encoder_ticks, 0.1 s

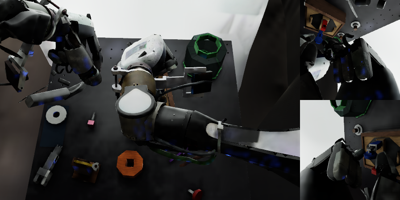R joints -11 -100 72 -75 -68 1, 515 -34 104, 11 19 -98, -99 -2 -12, 25, tips 40 96 66, 43 44 72, 23 74 2, 36 73 -13, 47 71 -29. L joints -4 -74 90 5 53 25, 500 87 173, -35 -71 -61, 84 6 -55, 24, tips 34 -96 76, 32 -45 78, 25 -73 17, 41 -70 5, 56 -67 -8. Camera 165 -14 701, 46 -1 -89, -2 -100 0
1918,909,2865,1198,1275,2061,25,40,96,66,43,44,72,23,74,2,36,73,-13,47,71,-29,2004,1206,3075,2105,2647,2336,24,34,-96,76,32,-45,78,25,-73,17,41,-70,5,56,-67,-8

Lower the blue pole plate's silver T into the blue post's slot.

1917,913,2867,1202,1285,2058,0,40,96,66,43,43,72,23,74,2,36,73,-13,47,71,-29,2004,1206,3075,2105,2647,2336,27,34,-96,76,32,-45,78,25,-73,17,41,-70,5,56,-67,-8
